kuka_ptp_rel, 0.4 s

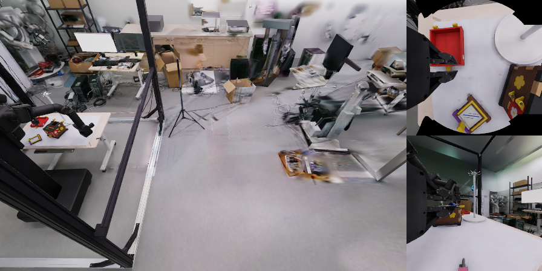R joints -71 -35 178 -70 179 0 103, 352 -275 138, 54 84 -1, 0 -1 -100, 14. L joints -48 41 -73 -87 -19 42 -67, 460 245 70, 2 -1 -100, -100 1 -2, 21. Camera -1253 -1711 1713, 67 -1 -74, -2 -100 0

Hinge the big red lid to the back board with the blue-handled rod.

R: PTP_REL {A1 3.41, A2 0.96, A3 -1.30, A4 7.21, A5 -0.35, A6 4.71, A7 0.18}
R: GRIP(0.0)
L: PTP_REL {A1 -0.30, A2 -1.16, A3 0.12, A4 4.23, A5 0.56, A6 -2.27, A7 0.74}
L: GRIP(21.6)
